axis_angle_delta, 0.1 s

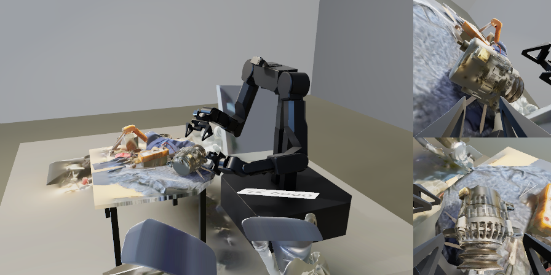R 431 -27 172, 63 51 -59, 63 -78 0, 99. L 429 134 98, 52 -84 -17, -55 -47 69, 42. Camera 984 1689 827, -32 -88 -34, -94 34 0

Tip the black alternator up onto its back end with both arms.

right position: -2.6 -1.6 -0.3; rotation: 0.64 -0.77 0.00 4.9; gripper: 10.0
left position: -1.9 -1.3 0.0; rotation: 0.53 -0.84 -0.13 8.5; gripper: 4.4
